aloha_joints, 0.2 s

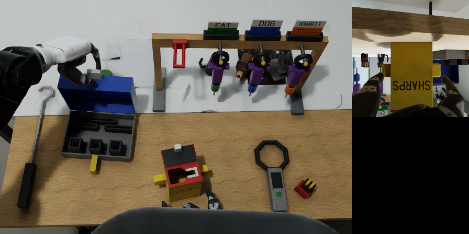R joints -34 -36 79 -27 -129 2 7, 312 12 57, 90 28 -33, -29 96 0, 87, tips 5 84 162, 3 186 171, 0 109 113, -18 110 112, -34 114 112. L joints -62 50 -40 15 13 9 -46, 548 232 168, -11 -48 -87, 96 -27 3, 25, tips 15 93 167, 16 142 173, 13 100 115, 31 105 113, 47 106 109. Camera 103 25 872, 45 3 -89, 7 -100 0
[-1.074, 0.866, -0.692, 0.268, 0.222, 0.158, -0.802, 0.26, 0.015, 0.093, 0.167, 0.016, 0.142, 0.173, 0.013, 0.100, 0.115, 0.031, 0.105, 0.113, 0.047, 0.106, 0.109, -0.594, -0.621, 1.376, -0.476, -2.250, 0.034, 0.121, 0.90, 0.005, 0.084, 0.162, 0.003, 0.186, 0.171, 0.000, 0.109, 0.113, -0.018, 0.110, 0.112, -0.034, 0.114, 0.112]

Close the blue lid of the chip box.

[-0.933, 0.943, -0.643, 0.049, 0.246, 0.225, -0.699, 0.23, 0.015, 0.093, 0.167, 0.016, 0.142, 0.173, 0.013, 0.100, 0.115, 0.031, 0.105, 0.113, 0.047, 0.106, 0.109, -0.594, -0.621, 1.376, -0.476, -2.250, 0.034, 0.121, 0.94, 0.005, 0.084, 0.162, 0.003, 0.186, 0.171, 0.000, 0.109, 0.113, -0.018, 0.110, 0.112, -0.034, 0.114, 0.112]
